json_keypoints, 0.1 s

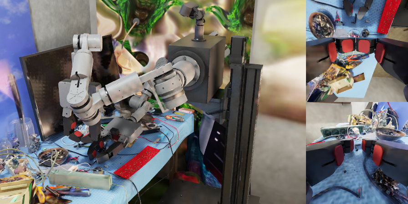R 410 277 24, 21 94 -28, 98 -22 0, 40. L 389 390 150, 0 0 -100, -100 1 0, 0. Camera -420 1593 866, 35 -87 -34, -93 -37 0
{"right": {"points": [384.8, 164.4, 57.8, 380.7, 283.5, 24.4, 439.1, 270.4, 24.2]}, "left": {"points": [389.2, 390.5, 270.5, 379.3, 390.3, 150.5, 399.3, 390.1, 150.5]}}

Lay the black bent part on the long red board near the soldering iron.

{"right": {"points": [384.8, 164.3, 55.6, 371.7, 285.4, 22.2, 448.2, 268.2, 22.0]}, "left": {"points": [389.4, 390.4, 270.5, 379.3, 390.2, 150.5, 399.3, 390.1, 150.5]}}
